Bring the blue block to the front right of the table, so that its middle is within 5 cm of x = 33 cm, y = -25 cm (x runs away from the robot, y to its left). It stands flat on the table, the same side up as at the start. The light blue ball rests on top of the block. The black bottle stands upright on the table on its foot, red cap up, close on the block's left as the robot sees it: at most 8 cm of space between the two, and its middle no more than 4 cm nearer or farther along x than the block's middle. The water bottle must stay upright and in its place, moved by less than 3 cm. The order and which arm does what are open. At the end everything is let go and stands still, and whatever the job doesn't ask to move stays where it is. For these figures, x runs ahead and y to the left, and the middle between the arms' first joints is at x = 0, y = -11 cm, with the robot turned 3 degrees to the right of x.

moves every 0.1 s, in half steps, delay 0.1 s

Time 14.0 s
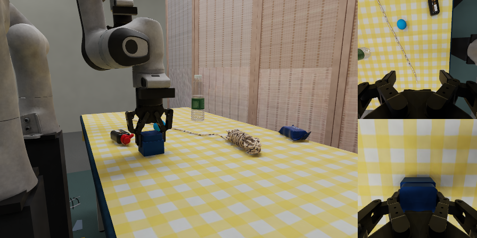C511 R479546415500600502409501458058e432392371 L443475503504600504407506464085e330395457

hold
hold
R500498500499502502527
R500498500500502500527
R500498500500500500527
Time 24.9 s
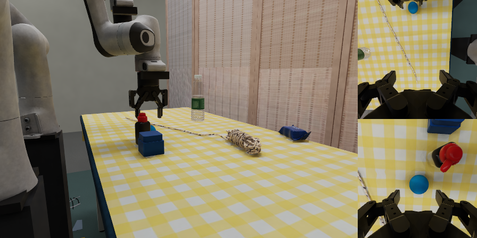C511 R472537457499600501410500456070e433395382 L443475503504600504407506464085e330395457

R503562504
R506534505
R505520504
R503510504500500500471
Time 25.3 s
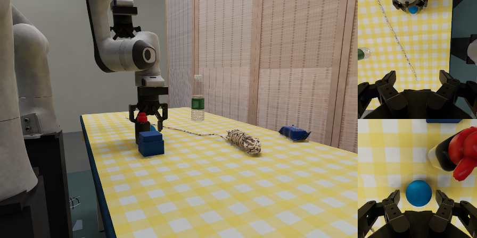C511 R472548457499600502409500459070e439400388 L443475503504600504407506464085e330395457

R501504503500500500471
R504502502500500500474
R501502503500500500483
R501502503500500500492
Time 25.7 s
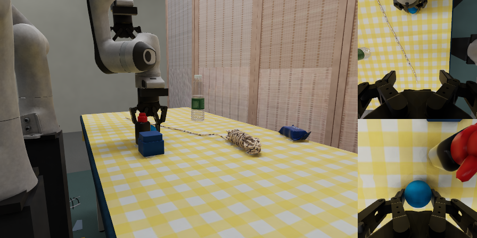C511 R472549457499600502409500459045e439401389 L443475503504600504407506464085e330395457

hold
hold
hold
hold
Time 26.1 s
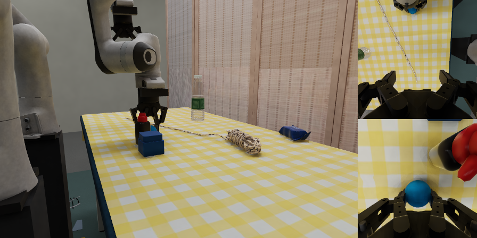C511 R472549457499600502409500459041e439401389 L443475503504600504407506464085e330395457

hold
R501476498500500500460
R502452496500500500460
R502412486500500500462
R500394476500500500462
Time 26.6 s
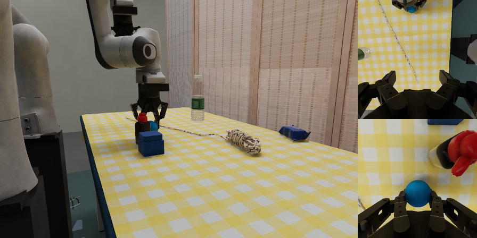C511 R473542457500600502409500459038e436398385 L443475503504600504407506464085e330395457

R501388461500498500462
R501392452
R505418423
R511440401
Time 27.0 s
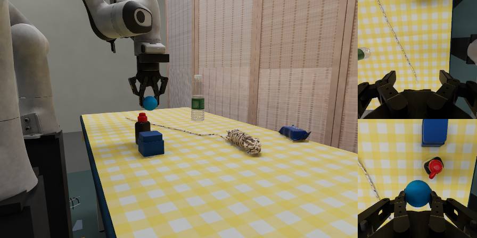C511 R474520449500600502409501458038e420389371 L443475503504600504407506464085e330395457

R516478382
R517496380
R513528393
R511548410
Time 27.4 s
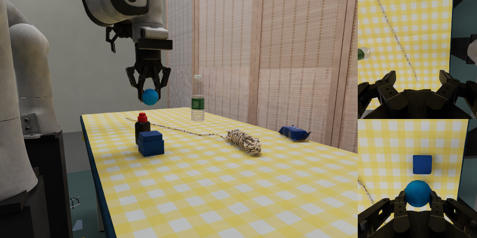C511 R477515426499600501409500458038e409387359 L443475503504600504407506464085e330395457

R508572446
R507580470
R505562494
R504540497
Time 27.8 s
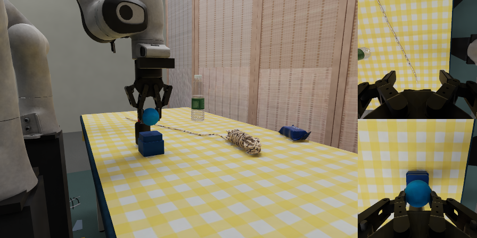C511 R478529415499600502409500458038e414387361 L443475503504600504407506464085e330395457

R501518498
R499516497
R501510498
hold
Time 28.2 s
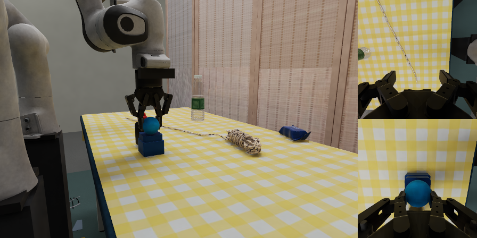C511 R478534415499600502409500458038e419388364 L443475503504600504407506464085e330395457

hold
hold
hold
hold
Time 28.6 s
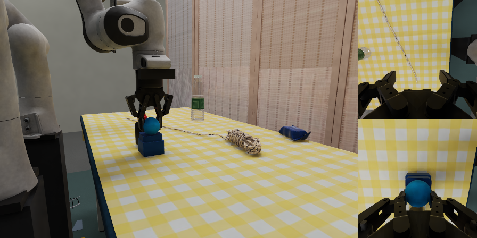C511 R479534415499600502409500458038e419388364 L443475503504600504407506464085e330395457

R498500499500502500514
R498500499500500500506
R500500500500500500518
R500500500500500500512
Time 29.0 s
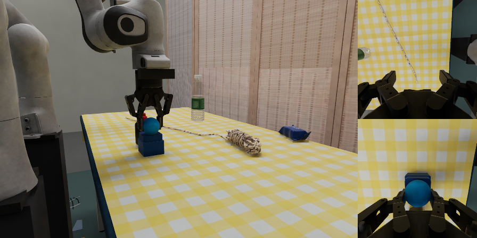C511 R479534415500600502409500458045e419388364 L443475503504600504407506464085e330395457

R500486500500500500538
R500472500500500500530
R500444500500500500529
R497428501500500500521
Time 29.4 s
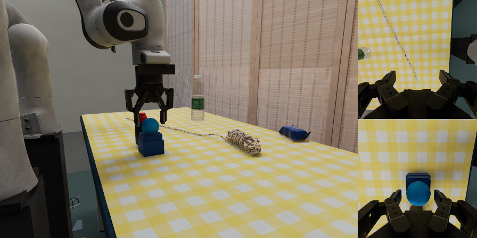C511 R479530415500600502409501459068e415387362 L443475503504600504407506464085e330395457

R496414503499500502512
R497410501
R499428502
R497446501
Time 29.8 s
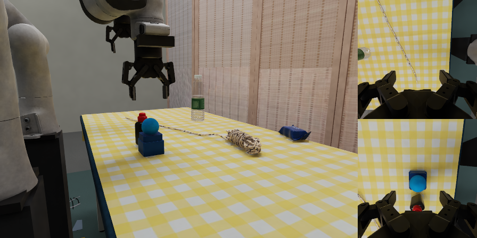C511 R479512415500600501409501459085e401387353 L443475503504600504407506464085e330395457

R497480501
R499494502
hold
hold
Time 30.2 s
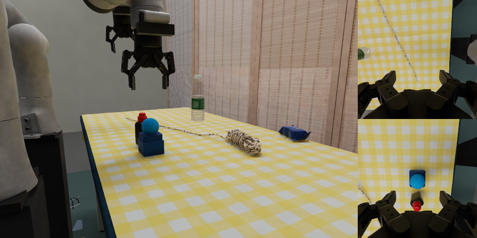C511 R479508415500600501409500459085e397388350 L443475503504600504407506464085e330395457

hold
hold
hold
hold
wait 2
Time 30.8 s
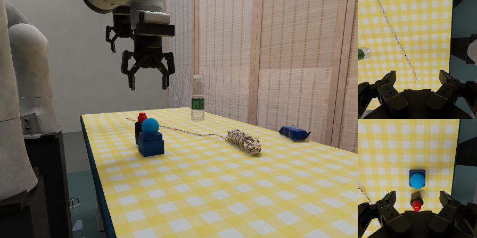C511 R479508415500600501409500459085e398387350 L443475503504600504407506464085e330395457

hold
hold
hold
hold
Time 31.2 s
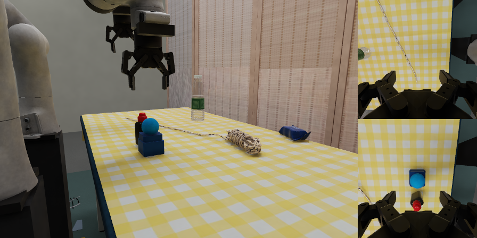C511 R479508415500600501409500459085e398387350 L443475503504600504407506464085e330395457

hold
hold
hold
hold
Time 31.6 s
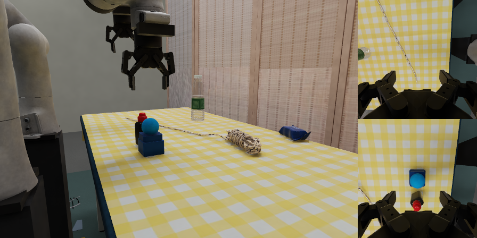C511 R479508415500600501409500459085e398387350 L443475503504600504407506464085e330395457

hold
hold
hold
hold
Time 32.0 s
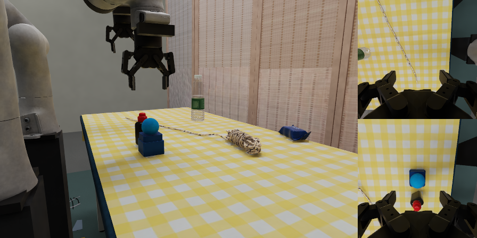C511 R479508415500600501409500459085e398387350 L443475503504600504407506464085e330395457

done
